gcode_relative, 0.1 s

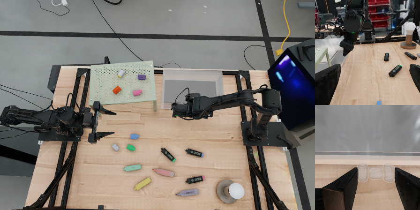R 118 -154 53, 46 -3 -89, -4 -100 2, 41. L -8 215 182, -1 -100 -7, -100 1 -6, 80. Camera -292 5 1032, 40 2 -91, 3 -100 -1

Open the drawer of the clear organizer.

T1 G91 G1 X0.0 Y0.0 Z0.0 A0.0 B0.0 C0.0 S0.0
